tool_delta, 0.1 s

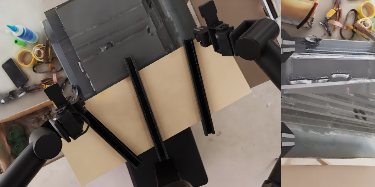R 220 890 250, -23 89 40, 87 0 49, 8. L -284 891 -38, -18 93 31, 88 0 48, 7. Camera 910, -2 100 -1, 100 2 0

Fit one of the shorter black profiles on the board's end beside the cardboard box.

R526500464500502500541 L525501461500502499508
